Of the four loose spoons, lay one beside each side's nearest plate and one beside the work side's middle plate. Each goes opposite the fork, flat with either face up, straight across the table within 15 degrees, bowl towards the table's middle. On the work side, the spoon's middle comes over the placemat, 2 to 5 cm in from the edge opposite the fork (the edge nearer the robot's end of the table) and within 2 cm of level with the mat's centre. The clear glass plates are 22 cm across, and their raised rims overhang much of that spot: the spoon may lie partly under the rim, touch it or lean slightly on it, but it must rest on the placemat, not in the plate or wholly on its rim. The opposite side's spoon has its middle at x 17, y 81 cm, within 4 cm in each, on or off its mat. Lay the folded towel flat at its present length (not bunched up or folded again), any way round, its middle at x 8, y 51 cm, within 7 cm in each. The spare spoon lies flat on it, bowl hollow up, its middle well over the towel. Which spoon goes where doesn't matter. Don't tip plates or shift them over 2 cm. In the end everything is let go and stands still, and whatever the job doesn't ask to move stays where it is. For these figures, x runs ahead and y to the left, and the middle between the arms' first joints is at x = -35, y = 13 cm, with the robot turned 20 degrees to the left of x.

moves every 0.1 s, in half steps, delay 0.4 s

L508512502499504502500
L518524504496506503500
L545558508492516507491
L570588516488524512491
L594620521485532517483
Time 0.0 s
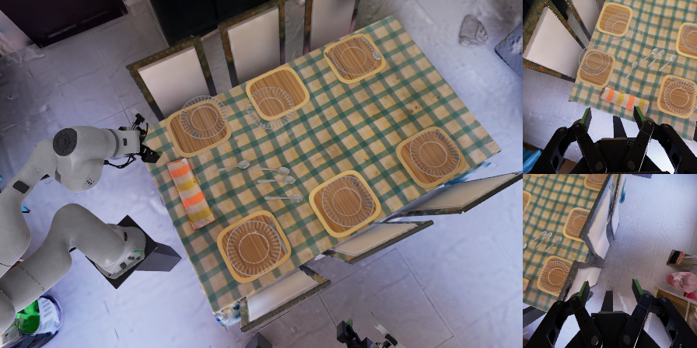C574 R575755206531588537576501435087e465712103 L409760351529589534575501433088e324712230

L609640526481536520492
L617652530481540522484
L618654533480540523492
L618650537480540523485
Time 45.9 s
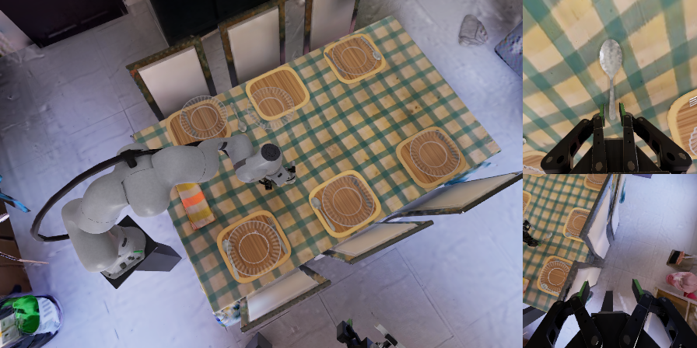C574 R575755206531588537576501435087e465712103 L509851346499600500504500400033e419719309

L500500500
hold
hold
hold
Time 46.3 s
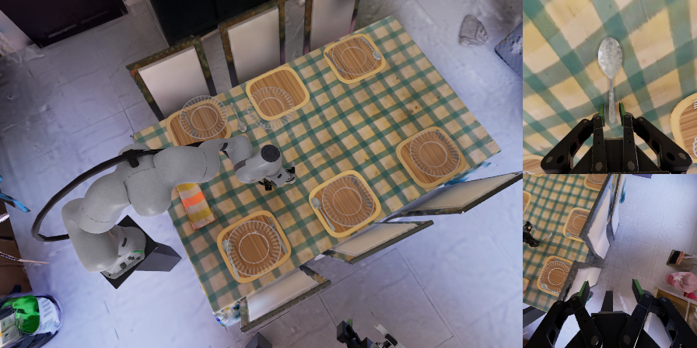C574 R575755206531588537576501435087e465712103 L509852346499600500504500400033e419720310

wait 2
L499500502500500500467
L499498502500500500467
L499498502500500500468
L498500499500500500484
L498500499500500500488
L498500499500500500488
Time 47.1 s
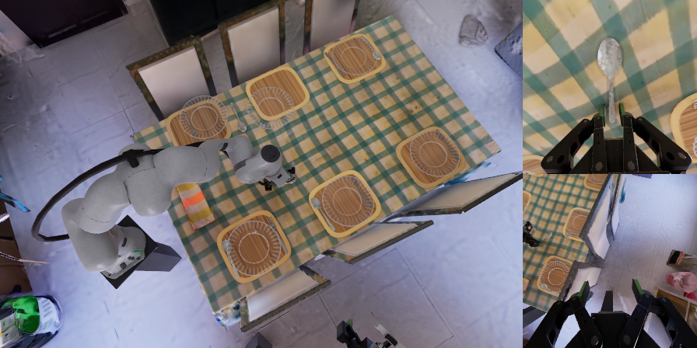C574 R575755206531588537576501435087e465712103 L509852346499600500504500400016e419720310

L498484499500500500488
L498470499
L483430498500506500490
L464394496499514502490
L408400493499536502490
L356418490499556502490
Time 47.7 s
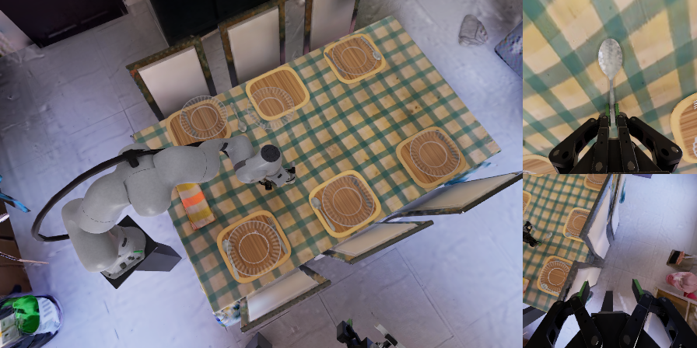C574 R575755206531588537576501435087e465712103 L510852347500600500504500400012e418718309

L311452486498570504490
L289476482499576502490
L286490478500580500490
L290492476501580498490
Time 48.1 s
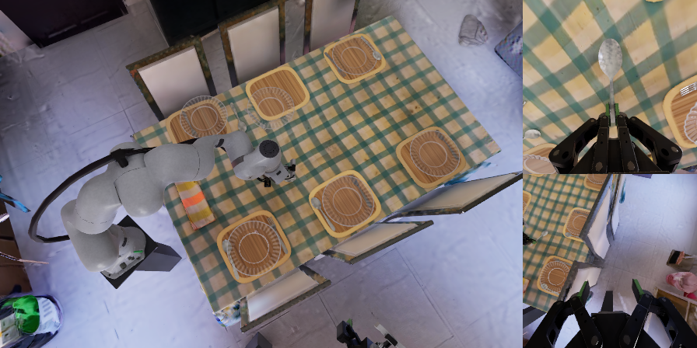C574 R575755206531588537576501435087e465712103 L505839348500600500491500400012e411711308

L294490476501580498490
L298486476501580498490
L303484476501578498490
L306482475500574496490
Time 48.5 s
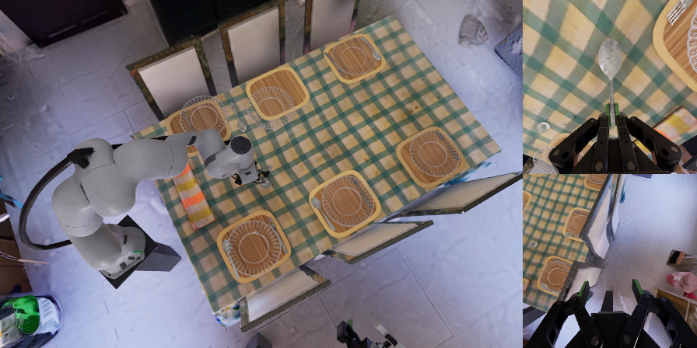C574 R575755206531588537576501435087e465712103 L477838347499600499454499411012e396699304

L307482475500562496490
L307482477500552496490
L340512482500532496490
L373540483501516494490
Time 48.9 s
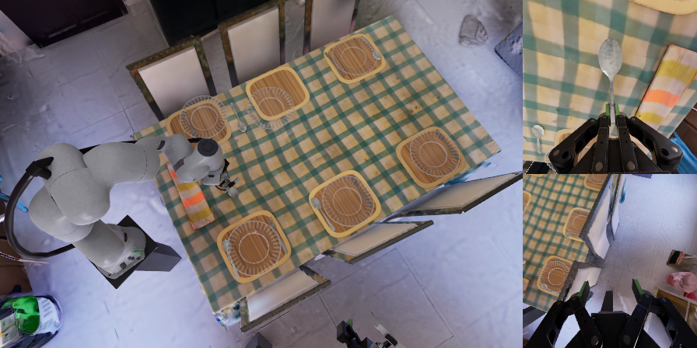C574 R575755206531588537576501435087e465712103 L448838346498600500422498437012e383691297

L427550485501506494490
L463554489
L487544496
L496540503
